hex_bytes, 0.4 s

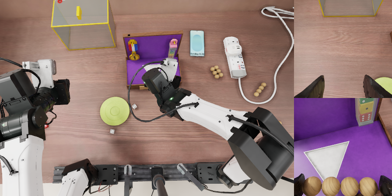R 52 683 313, -1 65 76, 98 17 -13, 79. L -285 557 228, -3 72 70, 100 0 5, 43. Camera 785, -1 95 30, 100 1 0

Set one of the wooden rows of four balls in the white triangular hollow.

85D711A278A38C66D14B08008008008008008008A8
